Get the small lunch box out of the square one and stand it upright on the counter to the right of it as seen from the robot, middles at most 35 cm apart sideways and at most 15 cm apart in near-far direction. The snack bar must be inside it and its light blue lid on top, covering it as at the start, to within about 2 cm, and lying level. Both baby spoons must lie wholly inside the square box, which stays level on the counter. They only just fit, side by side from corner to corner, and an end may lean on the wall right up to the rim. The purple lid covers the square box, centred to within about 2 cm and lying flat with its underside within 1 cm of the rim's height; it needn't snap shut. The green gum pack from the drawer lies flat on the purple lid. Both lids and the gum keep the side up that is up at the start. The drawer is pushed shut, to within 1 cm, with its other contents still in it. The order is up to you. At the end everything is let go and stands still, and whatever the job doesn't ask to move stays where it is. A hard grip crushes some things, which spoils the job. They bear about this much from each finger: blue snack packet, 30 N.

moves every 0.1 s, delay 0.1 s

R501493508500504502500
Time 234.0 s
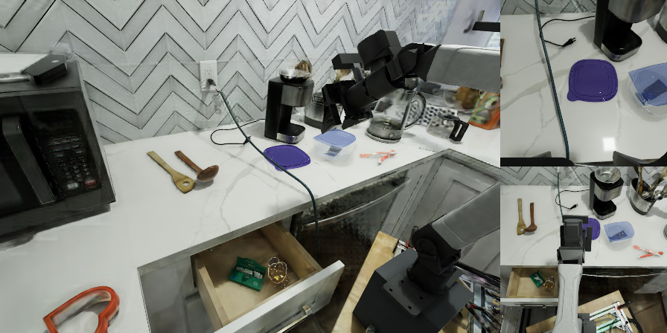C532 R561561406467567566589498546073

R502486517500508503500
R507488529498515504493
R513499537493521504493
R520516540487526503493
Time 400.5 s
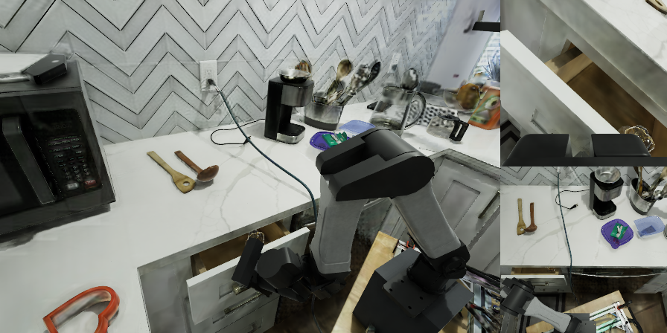C532 R507643351434549557538455581000

R485493531508505505500
R490494523506504504500
R492495520505503503500
R495497517504502501500
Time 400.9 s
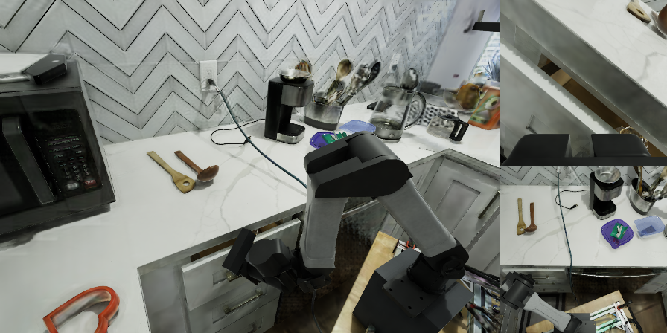C532 R501642359435542563544453577000

R497501516504501500500
R499503514503501499500
R501504510
R500504508
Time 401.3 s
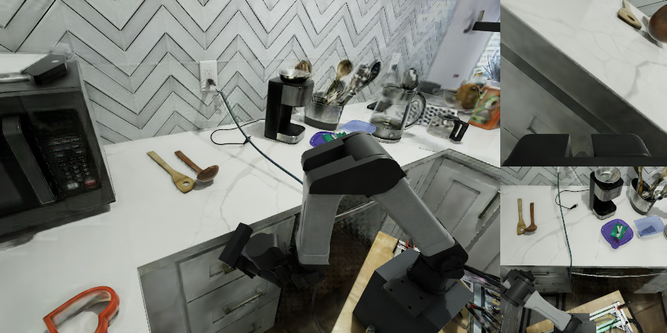C532 R499641364436539566547452574000

R499503509
R498504510
R499505509
R499505507
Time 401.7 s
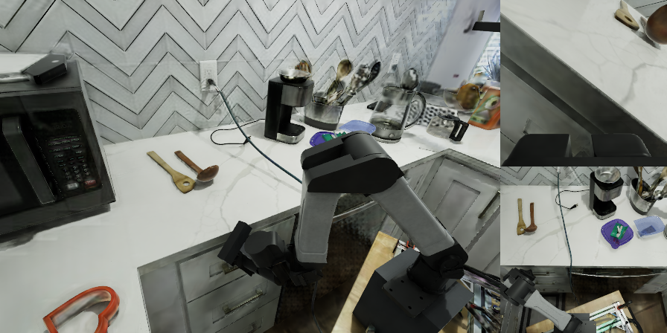C532 R499640365436539566547452574000

R499505507
R499505507
R499505507
R499505507
R499505507
R499505507
R499505507
R499493500500500502500
R499481493501500505500
R509481483500500504500
R521482475500500502500
R521485476
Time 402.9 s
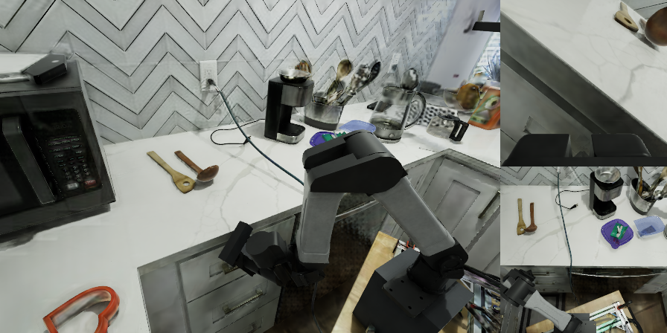C532 R501638362435538566546451574000

R526478477500502500525
R531468480500503499525
R533460483500504499535
R531461485500503500515
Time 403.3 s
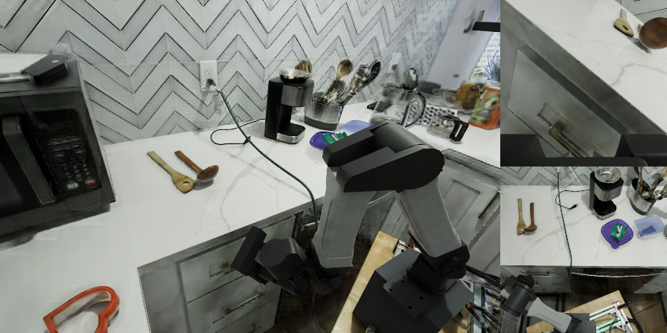C532 R507629353433538564545452575032

R525480494500504498508
R523498501501504495500
R520508503501503493500
R517508503501502494500
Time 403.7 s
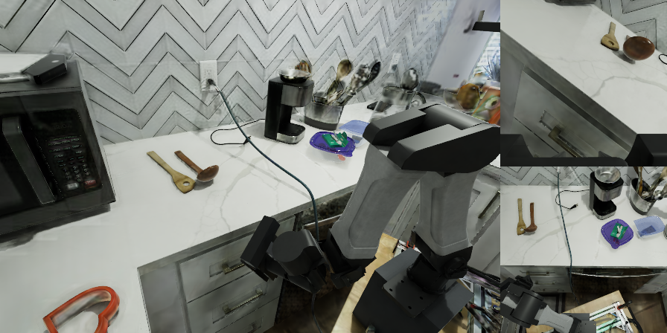C532 R509623351434536565547453574039

R515506502501502495500
R514505502501502496500
R511503501500501497500
R506500500
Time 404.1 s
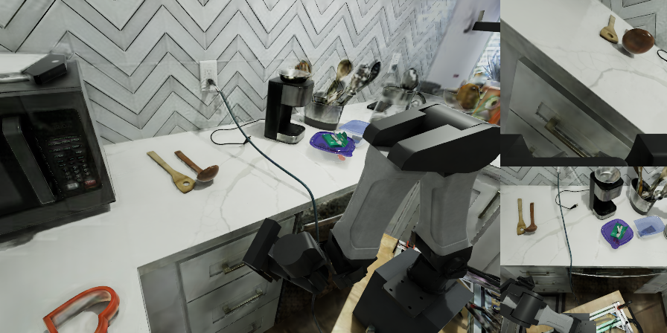C532 R513625352436539567546450573039

R501498499
R498496499
R497497499
R498498499
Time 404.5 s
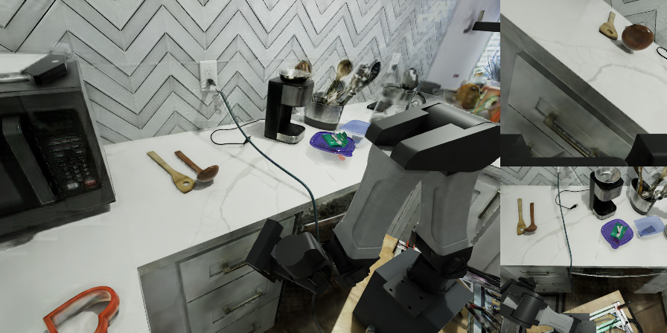C532 R514624352436539567546450573039

hold
hold
hold
hold
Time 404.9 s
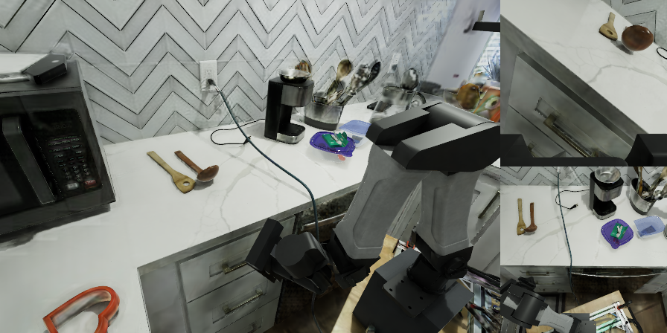C532 R514624352436539567546450573039

hold
hold
hold
hold
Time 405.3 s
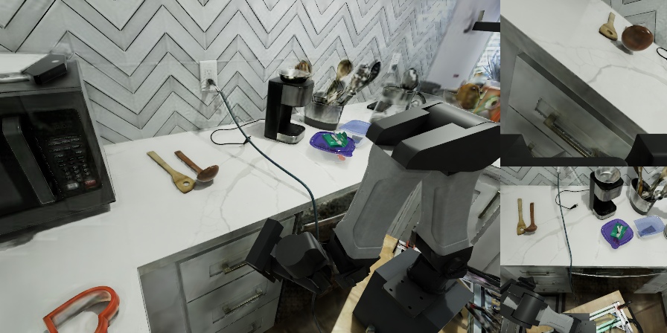C532 R514624352436539567546450573039

hold
hold
hold
hold
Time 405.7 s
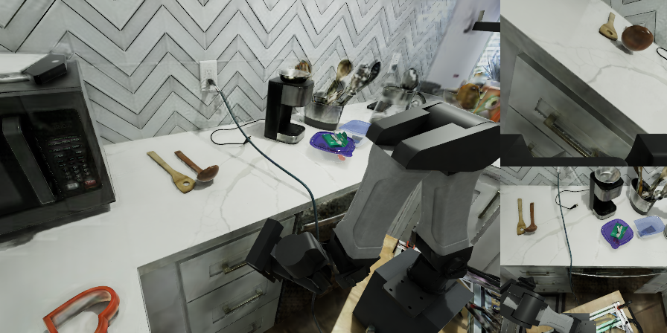C532 R514624352436539567546450573039

done
